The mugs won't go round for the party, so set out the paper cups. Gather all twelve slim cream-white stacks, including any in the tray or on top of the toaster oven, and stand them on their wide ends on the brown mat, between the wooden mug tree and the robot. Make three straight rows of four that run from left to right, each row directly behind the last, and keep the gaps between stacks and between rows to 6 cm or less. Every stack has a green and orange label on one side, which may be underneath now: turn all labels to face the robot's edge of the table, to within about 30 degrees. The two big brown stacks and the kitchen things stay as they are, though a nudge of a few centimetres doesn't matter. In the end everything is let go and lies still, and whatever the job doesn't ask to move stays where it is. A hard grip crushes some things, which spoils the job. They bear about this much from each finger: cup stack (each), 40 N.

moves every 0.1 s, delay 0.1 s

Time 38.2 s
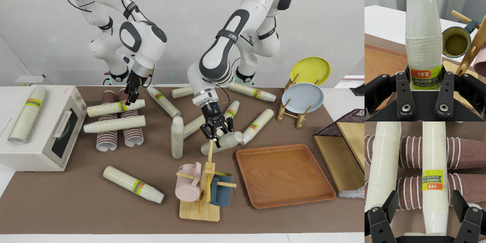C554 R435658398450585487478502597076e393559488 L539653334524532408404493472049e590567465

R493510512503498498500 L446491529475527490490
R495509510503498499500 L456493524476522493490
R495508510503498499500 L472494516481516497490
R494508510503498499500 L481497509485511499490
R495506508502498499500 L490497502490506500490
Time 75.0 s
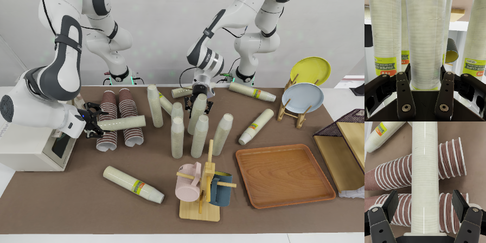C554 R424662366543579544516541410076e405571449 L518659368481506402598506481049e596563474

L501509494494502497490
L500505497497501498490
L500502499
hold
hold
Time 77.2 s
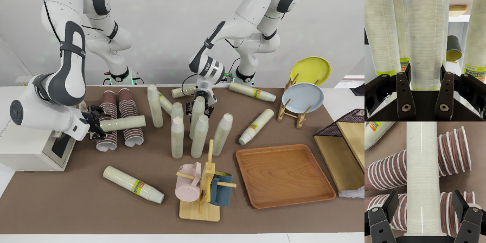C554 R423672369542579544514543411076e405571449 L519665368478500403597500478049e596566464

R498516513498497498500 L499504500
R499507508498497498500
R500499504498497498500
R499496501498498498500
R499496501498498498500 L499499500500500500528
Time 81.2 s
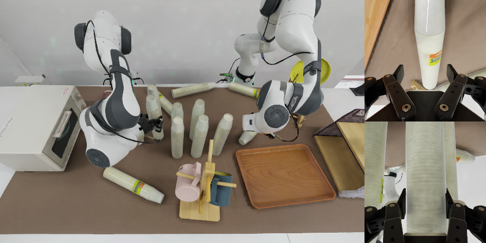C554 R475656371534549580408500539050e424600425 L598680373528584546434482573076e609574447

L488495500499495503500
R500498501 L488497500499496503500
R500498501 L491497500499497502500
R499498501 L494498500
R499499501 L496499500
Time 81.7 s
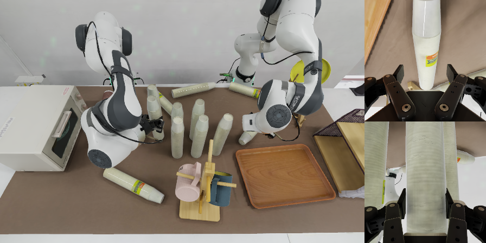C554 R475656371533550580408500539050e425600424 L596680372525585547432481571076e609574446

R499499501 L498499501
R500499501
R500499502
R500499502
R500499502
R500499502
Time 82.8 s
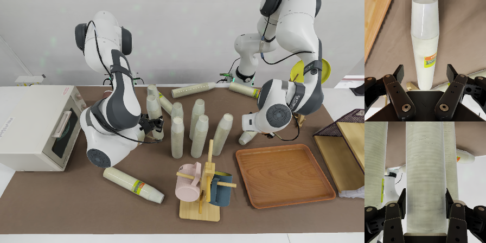C554 R475655372534550580408500539050e425600425 L595679372524585547432481570076e609574446

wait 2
R501501498
R500501498
R500501498
R500506497500500501490 L500511503
R500512496500500502490 L498522505
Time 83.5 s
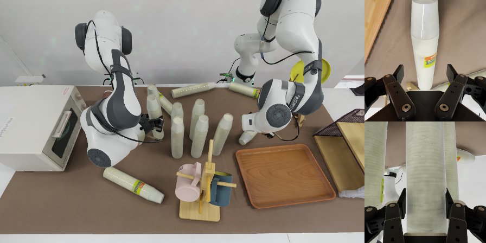C554 R475656372534550580408500539050e425600425 L595680373524585547432480570076e609574446

R500515496 L496535505
R500518497 L495543505
R499517498 L495542503
R499514498 L495539500
R498510498 L496528496
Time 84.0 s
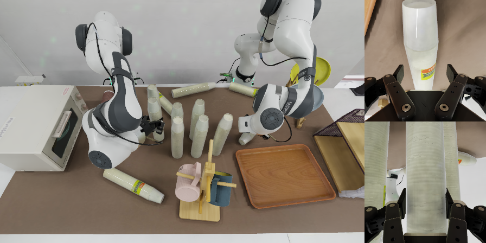C554 R476659371535550580408499540050e425600424 L594690377524585547432480571076e609574446

R498507498 L497519494
R498506498 L498511492
R498506498 L499507491
R498506498499498501527 L499506491
R498505498499498501527 L499506491
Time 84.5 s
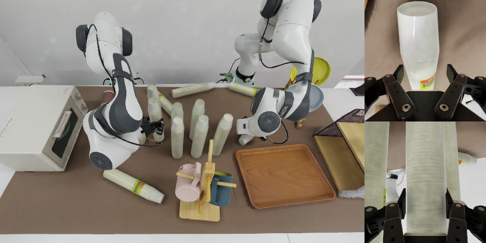C554 R476660371534549580408499540050e425601424 L594693377523585548432479570076e609575445

R498504498499498501527 L499506491499500499460
R498502498499498501522 L499506491499500499460
R498492498499499500509 L499506492500500499460
R498482499 L499505493500500499460
R498467500 L499500494500500499460
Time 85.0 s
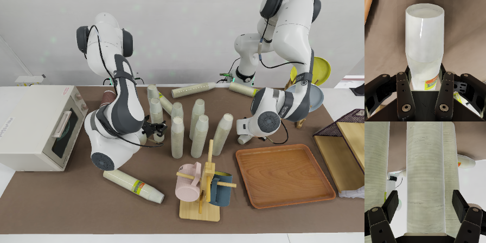C554 R476660370533551579408499539077e425602424 L593693376523585547432480570048e609575444

R497455501 L500495495500500499460
R498445503 L496477498499500502460
R500439505 L492460501498500504490
R504433511500502499500 L479444506494500512490
R507430515499502497500 L466431513491500520490
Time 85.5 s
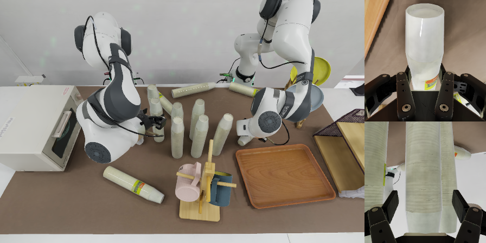C554 R475645371530553579407499536077e424599425 L591689373520587545431480570048e608574448

R512428526496502495500 L456424518486501528490
R516427536494502494500 L454424521482501533490
R518436546492502494500 L455432522479500535490
R519448554490501494500 L457440523477499536490
R517467559487500494500 L458449521475498536490
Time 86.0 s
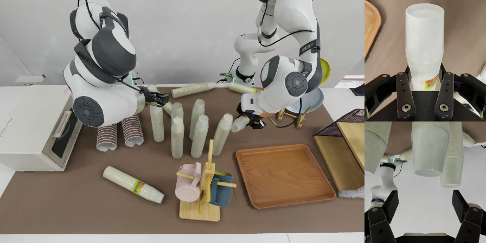C554 R479623377532560573406507535077e422587434 L572665373486594530439468573048e608565464

R513482564486498493500 L458456518473497536490
R509499567483495493500 L461463514471496534490
R505511569482493493500 L463468510470495532490
R501526570479489493500 L467475506469494528490
R498537570478485494500 L469480502468493525490
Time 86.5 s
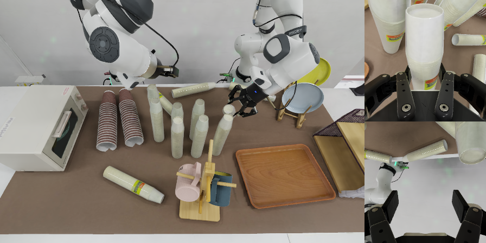C554 R488617395530576557405520524077e417567460 L550649373438579496451466581049e606560487

R493550567476481496500 L476487499466492519490
R490560564475478497500 L482492496464491514490
R485569557474475498500 L490497499467493507490
R481575551474472499500 L495501503471494502490
R477579544474470501500 L499501506478496499490
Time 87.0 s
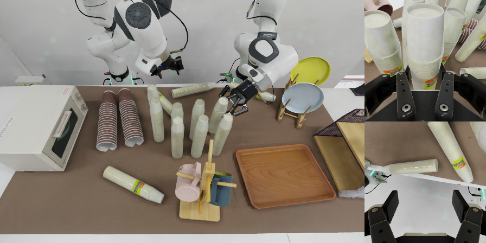C554 R489637412517592535403522487077e407560481 L540648368426556462448488585048e606559495

R474581538475469502500 L501499507483498498490
R472581533476468503500 L504496508489499498490
R471580530476468504500 L506493507492499499490
R471575526482475503500 L506492507494499499490
R471569523487481502500 L506492507495500499490
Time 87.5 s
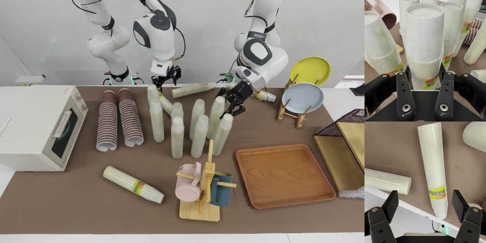C554 R485666420502600507417505445077e402559491 L539650368427552455446497584048e606559496

R473552516493489501500 L506492507495500499490
R475537510496494500500 L505492507496500499490
R481520507498498500500 L505493506497499499490
R485510505 L504495505
R487505504 L503498502
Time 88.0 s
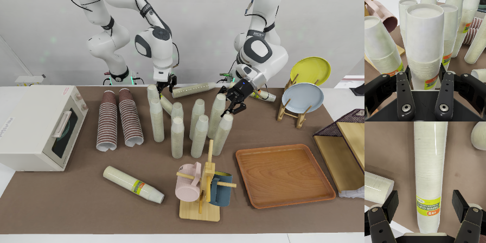C554 R481680423500600500423500436077e401559493 L540648370428551453446501584048e606559499

R488504504
R488504504 L501502497
R489503504 L499502496
R490501503 L498502497
R493499502 L497501497
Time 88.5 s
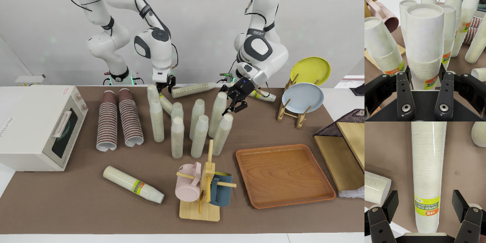C554 R479681424499600501423500437077e401559493 L541647371428551452445502584048e606560501

R496498501 L497501497
R499498500 L498501497
L498501497
R502500499 L498501497
R502501499 L498501497
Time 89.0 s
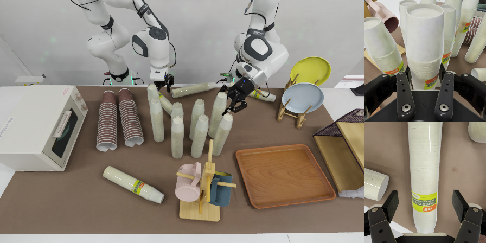C554 R477680425500600500422500437077e399559495 L541647371428551452446502584048e606560501

R502501499 L498501497
R502501499 L498501497
R502501500 L499501498
R502501500
R503501500
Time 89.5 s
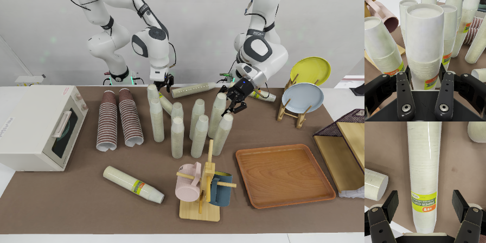C554 R477680425500600500422500437077e399559495 L540648370428551453446501584048e605559500

R503501500
R503501500
R503501500
R503513500 L504506504500500501490
R504525499 L507513508501500502490
R504537499 L507517508
R502546501 L507520507
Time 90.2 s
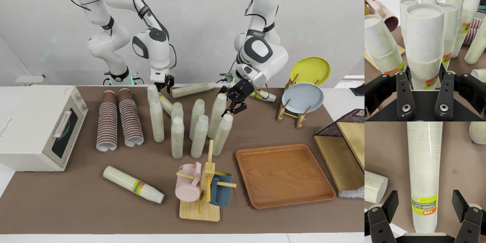C554 R478684424500600500422500437077e402559492 L541650370427550453446500584048e605559499

R500544502 L504516505
R499537502 L502511504
R499523502 L501507503
R499511501 L502504503
R498502501 L502503503
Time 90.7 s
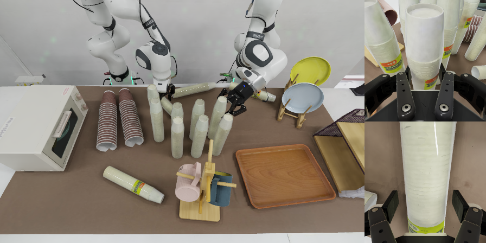C554 R479697424500600501423501437077e409559485 L542653371427550453446499584048e605559497

R498497501 L501503503
R498496501 L501503503500501500528
R498495501 L501503503500501500528
R498495501499500500460 L501503503500500500528
R498495501499500500460 L501502502500500499521
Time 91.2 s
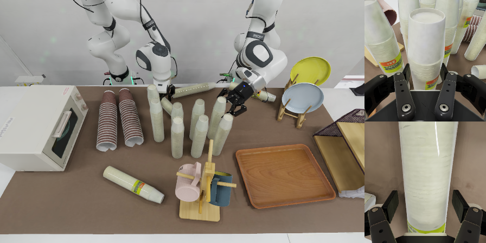C554 R479697424500600502423501437076e409559485 L542653371427550453446499584067e606559497

R498495501499500500460 L511501508500500499509
R498495501499500500460 L520499515
R498491501499500500460 L543501530501502497500
R497487501499500500460 L562501545502504495500
R502468500497495501460 L572509558505510489500
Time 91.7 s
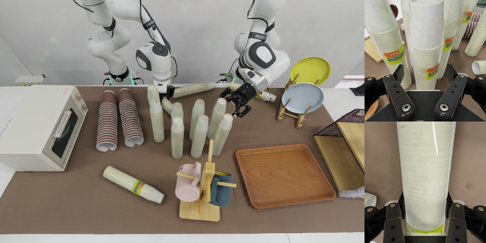C554 R479696424500600501423501437049e408559486 L551656374427552455448500585076e607560501

R505451499495490503490 L573516566509513484500
R518441494489475508490 L565523571512519479500
R528439490483463513490 L558528570514522476500
R537446487481454518490 L553530570516526473500
R543456486481450522490 L551530570517529471500
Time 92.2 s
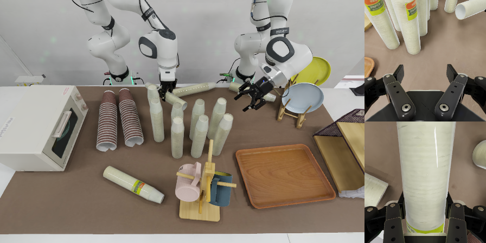C554 R486678421493599485447484417049e406559491 L575667398434573484474498597076e608561513

R548465483482450526490 L550527570517531471500
R552472480482451529490 L551522570516533471500
R558480476482453531490 L554517568516535471500
R563485473482454533490 L557513568515537471500
R567489470482457534490 L557509559513534475500
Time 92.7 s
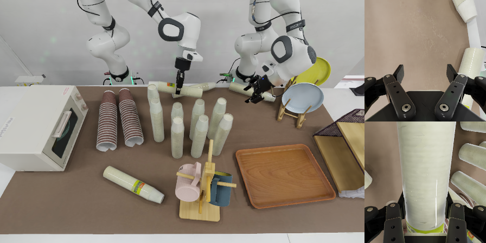C554 R501664414480585451516453413049e414560488 L593678426464589528517477596076e606562513

R570491468481459535490 L557506550511531479500
R572495466479462536490 L547502535508522484500
R573498465477464536490 L537501525505516487500
R568503466475467537490 L525500513501509491500
R564506468474470538490 L518499505499506493500
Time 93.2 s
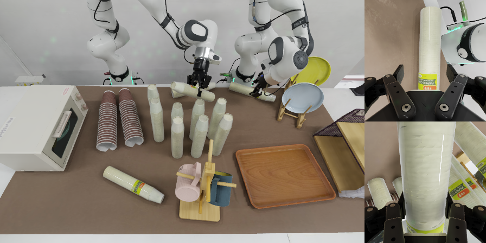C554 R523659402481556419574455451049e432566477 L606680441489587547538460583076e604562513

R555508473471474539490 L514498501498503494500
R548509476469477539490 L513498499497502494500
R538510482471482536490 L512498499497502494500
R531510486473485532490 L512498498497502494500
R524507492479490524490 L510497498497501495500
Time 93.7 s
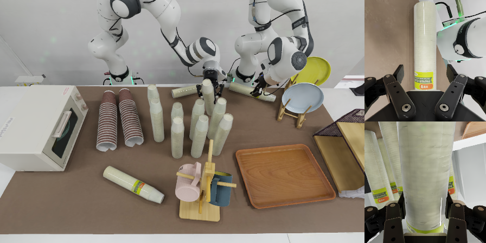C554 R537661392490516402598486488049e448577471 L608680442492587548539459582076e604562514

R518503495484493518490 L506498498497500496500
R514500499490496511490 L503498498497499498500
R512498500493497506490
R511498501496498503490
R510499502496498502490 L500502499
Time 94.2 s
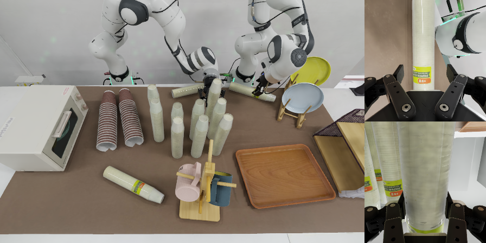C554 R539662390493504400600499493049e454582470 L610679441494589546539460583076e603563516

R509501502497498502490 L500503499
R509501502497498502490 L499502499
R508503502498498502490
R506503501
R503502500
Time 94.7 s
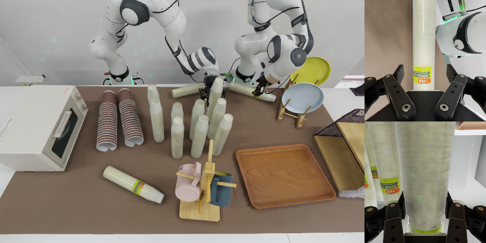C554 R541662391495501400600500495049e455582470 L610680441495589545538460584076e603563517

hold
hold
hold
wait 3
R498506500499500500490 L500511504
R497512499 L502521508
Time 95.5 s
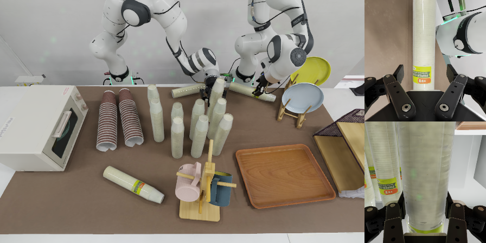C554 R542662391495501400600501495049e456583470 L610680441495589545538460584076e603563516

R497516499 L504533513
R498519500 L506540517
R498515500 L506537516
R499511500 L506532514
R500506500499500496490 L504520509
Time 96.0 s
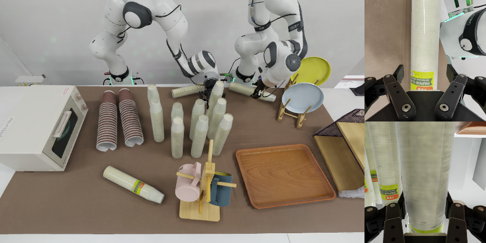C554 R541667391495500400600503495049e457585469 L611690445494589544536461584076e603562515

R500503500499500496490 L503511505502502501500
R500502500499500496490 L503504502501503501500
R500502500499500496490 L502501500501503501500
R500503500499500497527 L502500499
R500503500500500498527 L502499499
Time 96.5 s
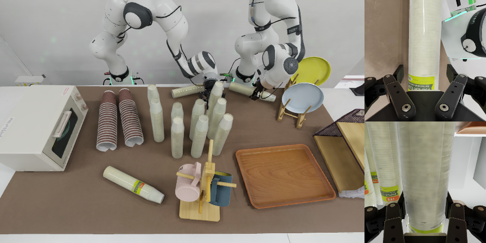C554 R541667391495500400600501495049e458586469 L612694447494589545536460584076e604562512

R501502501500500499527 L502499499501503501460
R501502501500500500523 L502499499501503501460
R501496509500500500510 L502499499501503501460
R501491517 L502499499501502501460
R500478536 L501496500501502501460
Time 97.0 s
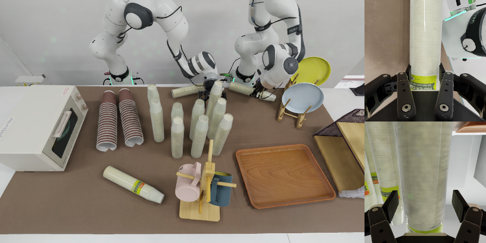C554 R542667392495498400600500495076e458585470 L612694447495589545537460584046e604562512

R498467552502501500500 L501493501501502501460
R486449559506503498500 L500485503501502501460
R472433558509505497500 L500477505
R456423536513507496500 L493468503499498500490
R443419515516508495500 L486462500497496500490
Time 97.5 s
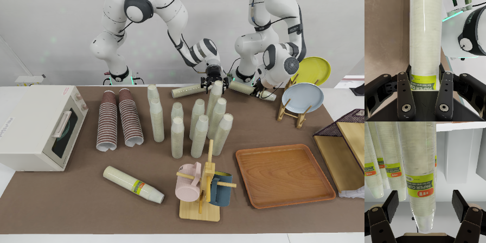C554 R543651409492502400599493492076e451578477 L612691447494588547538458583046e604562514

R434425488519510492500 L465452492494487498490
R431435470521510490500 L445445486491479497490
R430447454523512488500 L426441482490471497490
R432458446523513486500 L418440483490467497490
R436470441523515484500 L422447487491467499490
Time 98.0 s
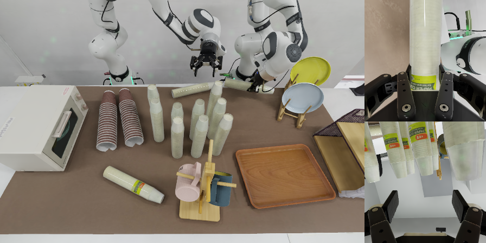C554 R522624398477525406594480472076e429564483 L595675440486591538516464592046e602566524

R441478438522516483500 L429454492492468500490
R448487437522517482500 L447466497495474501490
R454493435522519481500 L461475501496480501490
R459502433521520480500 L476484504498487501490
R463508432521521479500 L484489506499492501490
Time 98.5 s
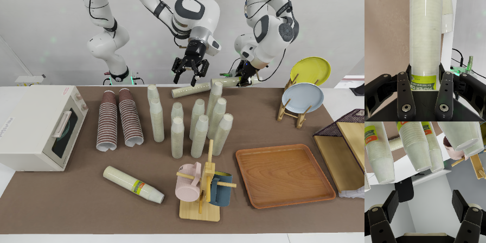C554 R498618372464552423576469443076e420562480 L577664436477594527489470595046e601570534

R468518431520522478500 L488491507499495501490
R471525430519523478500 L490492507499496501490
R474533430518524477500 L490492507499497501490
R475538430517525476500 L490492507499497502490
R476545432515526476500 L492492506
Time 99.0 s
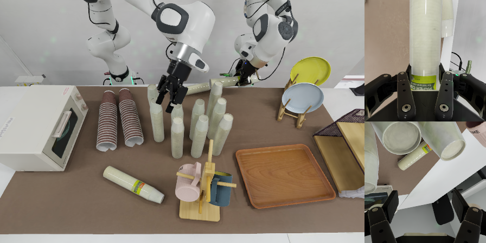C554 R481626347459576450542467416076e424567466 L575663437476593527486469594046e601571535

R476549434514527475500 L495494505
R476555438512527474500 L498497503
R476559441511528473500
R475563446510528473500 L501503501
R475566450510527473500 L501504501
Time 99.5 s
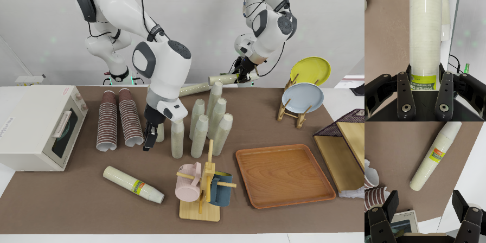C554 R466648325469592476500475403076e426578446 L574661438475594525485471595046e600573539

R474568455510526474500 L501504500
R474569460510525474500 L500502499
R478563467509522477500 L500501498
R482555473508519479500 L500500497
R492538480506514483500 L500500497e495499498
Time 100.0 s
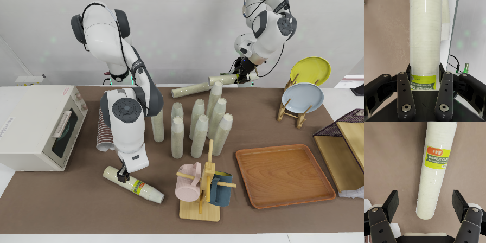C554 R451676313488599496466492406076e422592430 L574662439475593525485470594046e600574539

R500523486505510486500 L500500497e495499498
R508507491502506490500 L500500497
R513496495501503492500 L501501497
R514491499501502493500 L501501497
R514490501501502493500 L502500498
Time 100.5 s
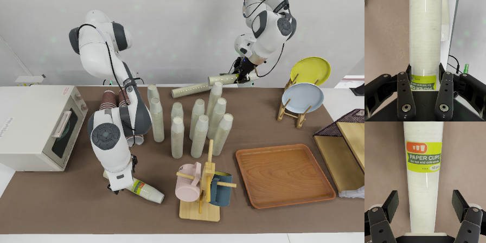C554 R448684309494600500459497409076e420599424 L574662438475593525485470594046e600574539

R511491501501502493500 L502500498
R510493501501501493500
R507494501501501495500
R504495500501500496500
R501497500
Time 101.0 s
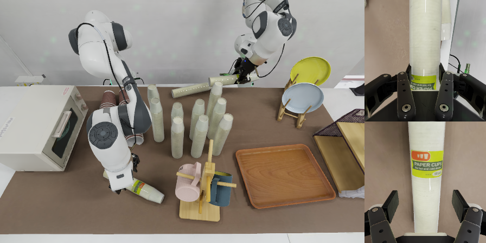C554 R450682309499600501457500410076e419599424 L574662438475594525485471594046e599574538

R501499500
R500500501
hold
hold
hold
hold
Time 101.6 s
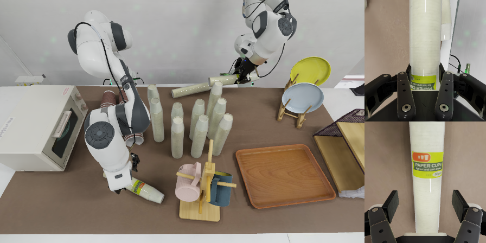C554 R451682309500600501457501410076e419599423 L574662438475594525485471595046e599574538

hold
L491498500
L482497499
L461487495494503500490
L444479492488505499490
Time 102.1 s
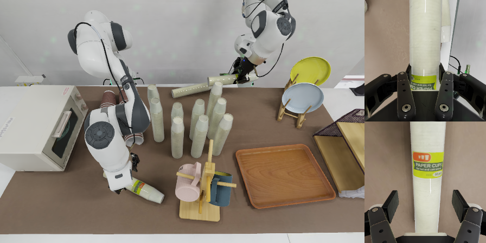C554 R451682309500600501458501409076e419599423 L571661437474594524487472595046e599574539

L434470489477509498490
L431464488469511497490
L436463488461515495490
L443464488457517493490
L448470485455519490490e514540545
